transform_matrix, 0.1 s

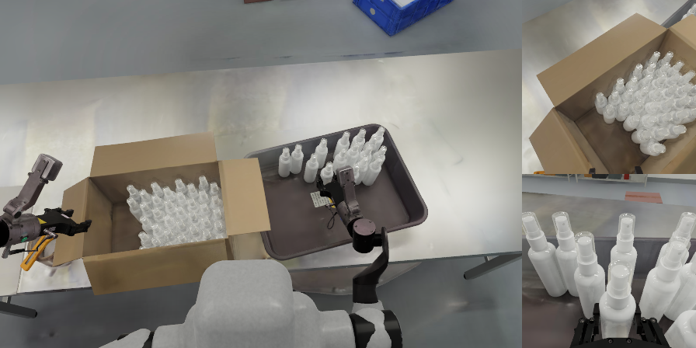R 478 -256 81, 90 19 -39, 21 -98 0, 38. L 311 404 325, 42 -27 -87, -54 -84 0, 49. Camera -39 -18 1206, 44 -3 -90, -8 -100 -1
right matrix: 0.384 0.209 0.900 0.478 0.083 -0.978 0.192 -0.256 0.920 0.001 -0.393 0.081; gripper: 0.038
left matrix: 0.728 -0.544 0.416 0.311 -0.471 -0.839 -0.272 0.404 0.497 0.002 -0.868 0.325; gripper: 0.049

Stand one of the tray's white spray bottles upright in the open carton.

right matrix: 0.381 0.212 0.900 0.477 0.086 -0.977 0.193 -0.257 0.921 0.004 -0.390 0.083; gripper: 0.000
left matrix: 0.729 -0.544 0.415 0.311 -0.471 -0.839 -0.273 0.404 0.497 0.003 -0.868 0.325; gripper: 0.048
